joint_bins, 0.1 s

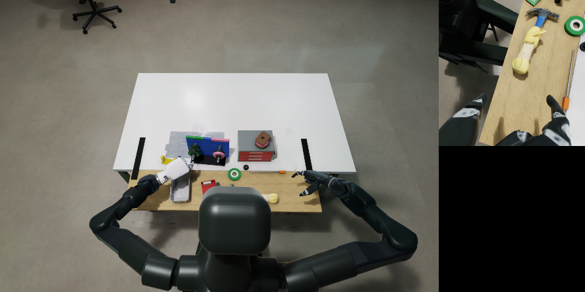R joints -64 -87 75 -11 33 2 17, 389 -302 178, -16 47 -87, 95 30 -1, 79, tips 8 76 177, 7 170 187, -5 90 119, -23 94 124, -42 95 121. L joints -44 59 -53 2 75 -5 28, 509 218 131, 79 -10 -61, 16 -92 35, 51, tips -14 103 166, -14 176 173, 1 110 113, 22 112 112, 38 116 113. Camera -89 12 1257, 53 4 -85, 4 -100 -1

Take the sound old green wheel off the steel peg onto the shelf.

128 128 128 128 128 128 128 235 128 128 128 128 129 128 128 128 128 128 128 128 128 128 128 127 126 127 131 133 130 131 135 128 128 128 128 128 128 128 128 128 128 128 128 128 128 128
